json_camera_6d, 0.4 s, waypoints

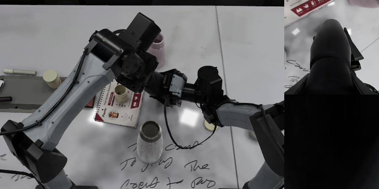R 47 -28 865, -90 -20 39, 25 -96 9, 75. L 10 -48 732, 29 16 94, 51 -86 -1, 44. Camera 900, -1 -42 -91
{"right": {"position": [0.047, -0.028, 0.865], "rotation": [-0.358, -0.173, -0.918, 0.248, -0.965, 0.085], "gripper": 0.075}, "left": {"position": [0.010, -0.048, 0.732], "rotation": [-0.810, -0.486, 0.327, 0.511, -0.860, -0.011], "gripper": 0.044}}

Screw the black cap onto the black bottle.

{"right": {"position": [0.048, -0.028, 0.864], "rotation": [-0.353, -0.173, -0.920, 0.246, -0.965, 0.087], "gripper": 0.034}, "left": {"position": [0.013, -0.047, 0.742], "rotation": [-0.412, -0.878, 0.245, 0.871, -0.458, -0.177], "gripper": 0.039}}
